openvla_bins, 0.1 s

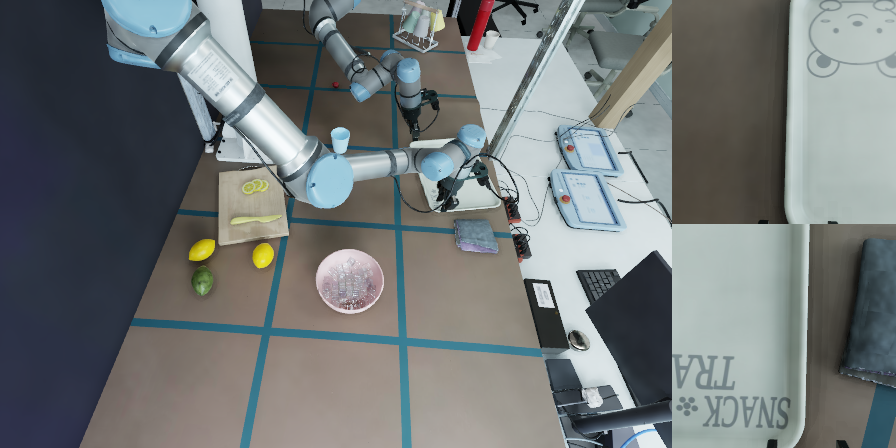R 373 -70 1212, -1 57 82, 11 82 -57, 44. L 321 -367 1420, 26 52 81, 11 82 -56, 43. Camera 1013, 1 -57 -82

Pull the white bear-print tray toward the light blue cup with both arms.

130 128 129 128 128 128 127 130 128 129 128 128 128 127
